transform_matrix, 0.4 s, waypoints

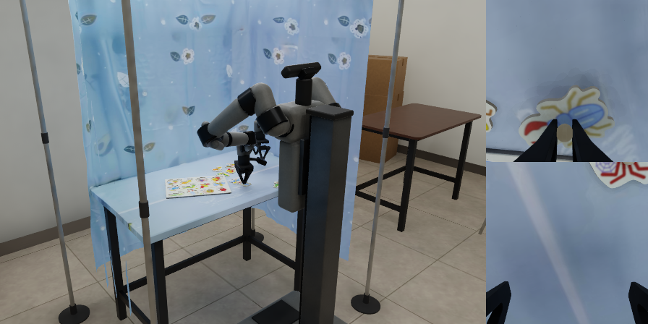R 514 -269 81, 0 0 -100, 94 -33 0, 88. L 368 -38 41, 1 -1 -100, -93 37 -1, 11. Camera -1060 1173 820, 72 -61 -34, -65 -76 0
right matrix: 0.330 0.944 -0.001 0.514 0.944 -0.330 -0.002 -0.269 -0.002 0.000 -1.000 0.081; gripper: 0.088
left matrix: -0.375 -0.927 0.007 0.368 -0.927 0.375 -0.011 -0.038 0.008 -0.010 -1.000 0.041; gripper: 0.011

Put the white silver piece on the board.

right matrix: 0.329 0.944 0.004 0.512 0.944 -0.329 -0.008 -0.269 -0.006 0.006 -1.000 0.079; gripper: 0.090
left matrix: -0.577 -0.817 0.005 0.449 -0.817 0.577 -0.009 0.107 0.005 -0.009 -1.000 0.058; gripper: 0.005
